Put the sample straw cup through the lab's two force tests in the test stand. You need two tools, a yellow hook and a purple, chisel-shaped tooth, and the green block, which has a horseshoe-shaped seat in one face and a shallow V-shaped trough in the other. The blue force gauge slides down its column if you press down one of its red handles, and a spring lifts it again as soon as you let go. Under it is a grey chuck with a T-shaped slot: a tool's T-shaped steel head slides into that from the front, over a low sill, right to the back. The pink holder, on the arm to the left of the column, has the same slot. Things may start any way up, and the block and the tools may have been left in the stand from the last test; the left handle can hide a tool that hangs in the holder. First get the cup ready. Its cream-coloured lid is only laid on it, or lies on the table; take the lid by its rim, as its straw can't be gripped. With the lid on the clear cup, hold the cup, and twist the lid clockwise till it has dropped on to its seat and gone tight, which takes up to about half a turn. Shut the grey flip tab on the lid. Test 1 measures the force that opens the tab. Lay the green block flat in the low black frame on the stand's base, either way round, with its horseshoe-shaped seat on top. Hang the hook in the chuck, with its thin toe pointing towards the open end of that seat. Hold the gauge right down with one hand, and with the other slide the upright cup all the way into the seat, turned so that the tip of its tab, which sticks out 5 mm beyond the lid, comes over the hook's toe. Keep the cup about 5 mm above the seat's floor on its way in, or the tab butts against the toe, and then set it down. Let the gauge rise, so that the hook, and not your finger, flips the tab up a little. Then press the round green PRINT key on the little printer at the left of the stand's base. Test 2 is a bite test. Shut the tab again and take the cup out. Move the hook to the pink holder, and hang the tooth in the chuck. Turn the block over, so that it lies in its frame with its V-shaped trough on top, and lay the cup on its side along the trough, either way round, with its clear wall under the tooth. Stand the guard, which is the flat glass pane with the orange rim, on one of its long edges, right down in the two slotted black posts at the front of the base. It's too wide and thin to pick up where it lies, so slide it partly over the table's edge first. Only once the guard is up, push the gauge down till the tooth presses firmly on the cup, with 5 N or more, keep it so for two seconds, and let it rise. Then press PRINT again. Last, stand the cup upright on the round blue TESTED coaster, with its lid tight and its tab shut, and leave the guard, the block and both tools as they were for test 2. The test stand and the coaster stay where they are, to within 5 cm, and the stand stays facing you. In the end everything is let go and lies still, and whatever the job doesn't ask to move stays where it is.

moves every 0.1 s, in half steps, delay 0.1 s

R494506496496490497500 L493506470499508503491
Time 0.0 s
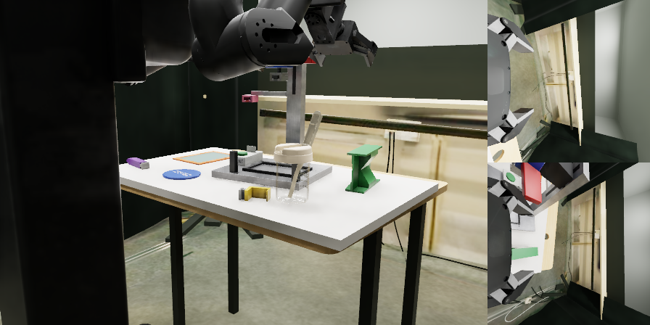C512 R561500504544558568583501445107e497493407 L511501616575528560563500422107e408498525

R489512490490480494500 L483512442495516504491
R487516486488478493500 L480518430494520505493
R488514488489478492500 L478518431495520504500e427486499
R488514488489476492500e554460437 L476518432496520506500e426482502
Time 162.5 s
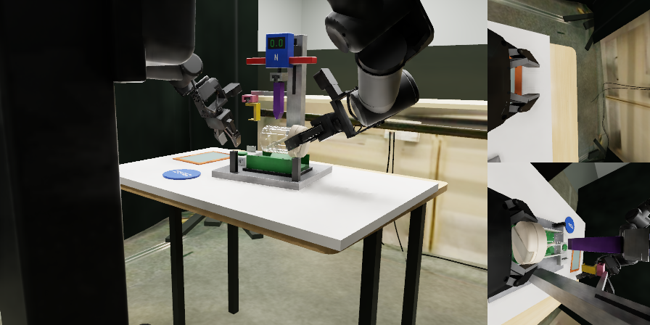C512 R530548518426550546553500585084e547481423 L489564613535586537574499433058e405486552

R496504500
hold
hold
hold
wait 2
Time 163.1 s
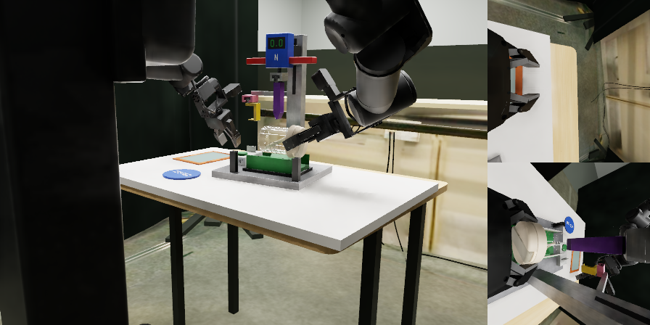C512 R529548519426550545553500585084e547481423 L489564613535586537574499433058e405486552

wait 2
R500504500 L499510498
R501508502501498502490 L498520496498500501500
R500512504 L499526494
R501510506502500504490 L503524496
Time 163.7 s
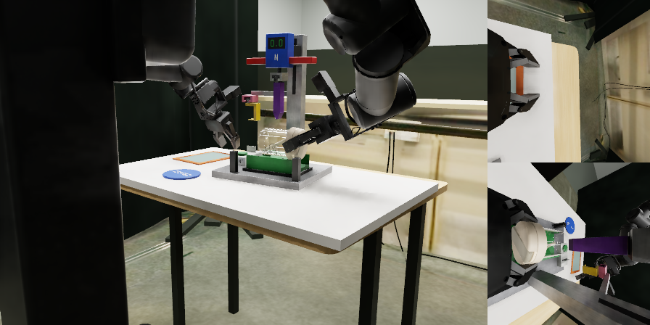C512 R529550519425550545552501585084e546482425 L488567612535587536574499432058e406486551

R502508504 L502516499
R501506502 L499510498
R501504502 L499506498
R501506502 L498510496
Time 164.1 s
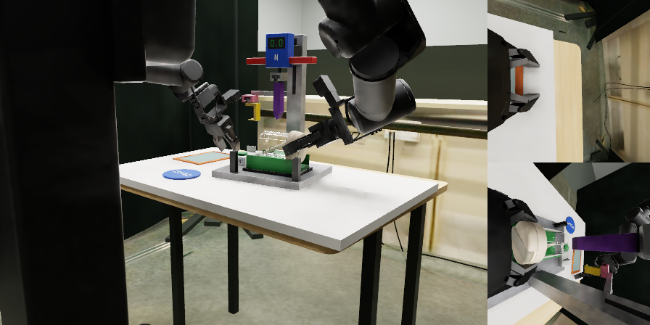C512 R529552519425549545552502585084e545483427 L488569612535586536574499432058e406487551

R501506502 L494506492
R500506500 L490504487
R500504500 L487502486
R501504497 L485502487
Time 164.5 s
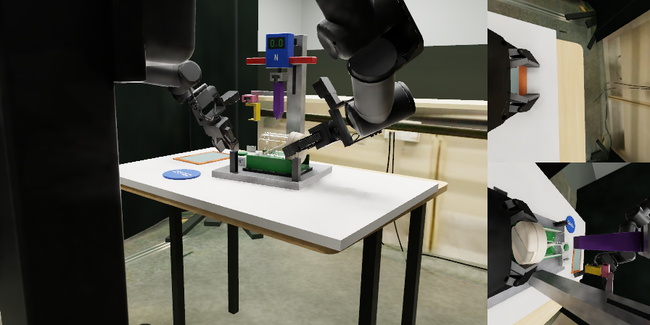C512 R529553520425548545552501585084e545483428 L487570610535586536574499432058e405487550

R501504497 L484502485
R501504497 L484502485
R501504497 L488502488
R501504497 L492502493
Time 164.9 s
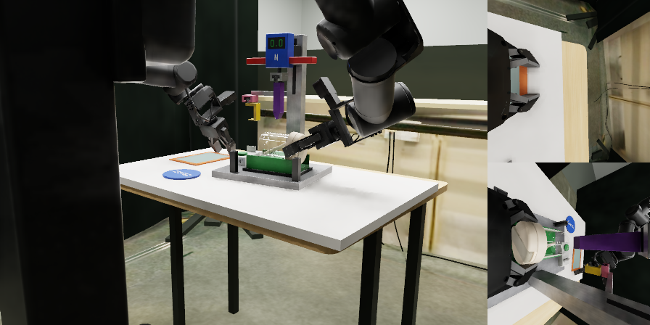C512 R529553520425548545552501585084e545483428 L484570607535586536574499432058e401488548

R501504497 L492502493
L491502491
L489502490
L489502490
